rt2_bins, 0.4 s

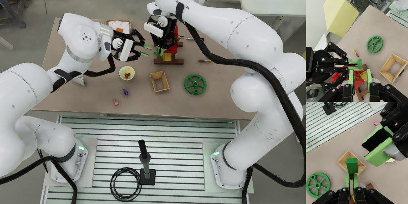R 385 -37 238, -44 15 -88, 48 87 -9, 9. L 356 22 281, 8 -84 -53, -72 32 -61, 27. Camera -204 -17 1076, 38 0 -92, 4 -100 1

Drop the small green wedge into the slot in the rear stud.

0 128 128 128 128 128 128 254 130 121 124 128 128 128 178
